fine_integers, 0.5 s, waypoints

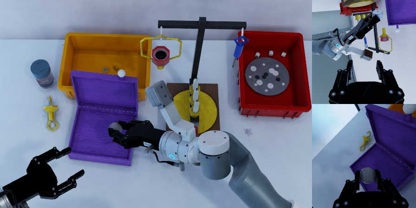R 485 193 135, 38 81 -45, 71 -57 -41, 30. L 370 273 221, 58 -79 -18, 81 56 18, 48. Camera 97 94 1056, 44 1 -90, 3 -100 0
48453,19322,13520,-20646,-6974,-9285,2987,36974,27296,22077,9428,15093,-5521,4762

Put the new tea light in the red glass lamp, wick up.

47927,11072,18305,-18993,-2833,-7576,2304,41501,18603,20731,9392,15071,-5637,4768
